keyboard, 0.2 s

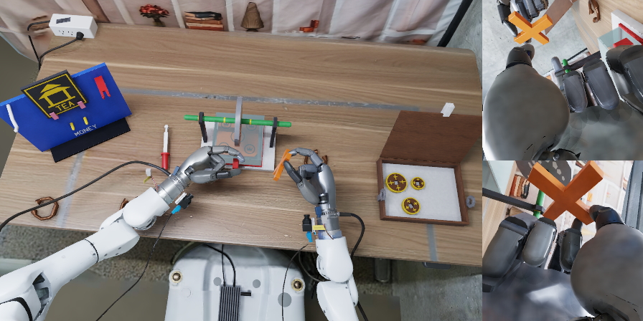R 116 832 355, -88 -22 43, -39 -21 -90, 14, tips -56 -152 229, -56 -177 229, -28 -136 138, -7 -141 132, 7 -153 121. L -4 887 358, 97 -3 -24, 23 39 89, 31, tips -65 147 221, -65 187 221, -32 148 126, -15 158 120, 5 161 111. Camera 1036, 0 92 39, 100 0 0

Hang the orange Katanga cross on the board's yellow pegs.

R> a26 r3 w8 k5 q2 j9 x14 L> z3
